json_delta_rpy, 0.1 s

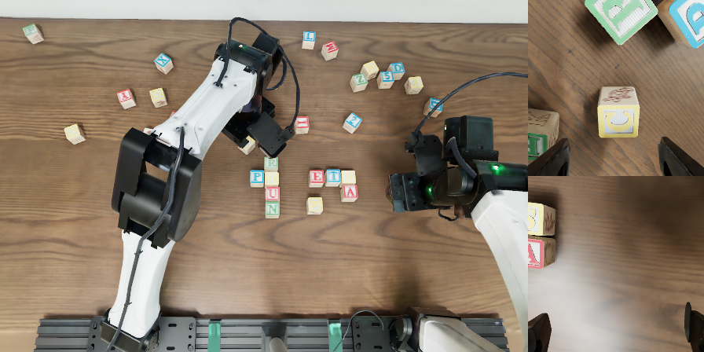R 265 -261 114, 24 4 -97, 14 -99 -1, 79. L 405 57 65, -1 1 -100, -76 65 1, 53. Camera 62 34 787, 32 -2 -95, 0 -100 2

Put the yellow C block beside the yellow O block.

{"left": {"position": {"x": 0.1, "y": -0.3, "z": -9.2}, "rotation": {"roll": -0.3, "pitch": -0.4, "yaw": 0.0}}}
